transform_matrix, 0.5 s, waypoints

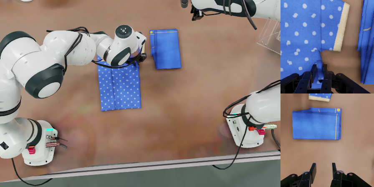R 486 -291 240, 0 0 -100, 100 2 0, 38. L 354 3 19, 2 -13 -99, 3 -99 13, 17. Camera -153 14 1202, 27 -2 -96, -8 -100 -1
right matrix: -0.019 1.000 -0.004 0.486 1.000 0.019 0.001 -0.291 0.001 -0.004 -1.000 0.240; gripper: 0.038
left matrix: 0.999 0.030 0.015 0.354 0.032 -0.991 -0.134 0.003 0.011 0.134 -0.991 0.019; gripper: 0.017

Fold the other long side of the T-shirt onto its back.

right gripper: 0.039
left matrix: 1.000 0.024 0.013 0.355 0.026 -0.991 -0.134 0.006 0.010 0.135 -0.991 0.023; gripper: 0.000
